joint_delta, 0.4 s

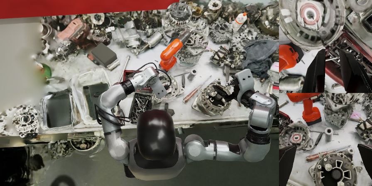R joints -131 -119 67 -4 65 81 59, 246 -274 285, 72 33 -61, 40 -92 -3, 82. L joints -118 35 -91 14 -16 2 -73, 313 -16 104, 12 -16 -98, -48 85 -20, 18. Camera 1 59 958, 30 -1 -95, -3 -100 0

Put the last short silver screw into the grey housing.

L463744512153432509455501
